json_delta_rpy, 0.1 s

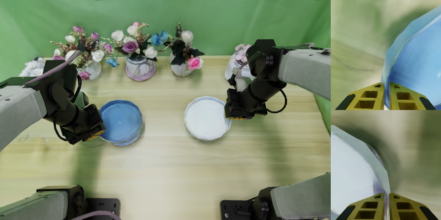R 264 -182 56, 1 22 -98, -1 -98 -22, 2. L 206 206 61, 10 -19 -98, 50 -84 22, 3. Camera -5 6 584, 48 2 -88, 2 -100 -1

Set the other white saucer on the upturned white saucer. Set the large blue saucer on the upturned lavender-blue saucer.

{"right": {"position": {"x": 1.7, "y": 0.1, "z": -4.6}, "rotation": {"roll": 0.0, "pitch": -0.3, "yaw": 0.0}, "grip": 0.00}, "left": {"position": {"x": -2.0, "y": -0.8, "z": -5.8}, "grip": 0.00}}
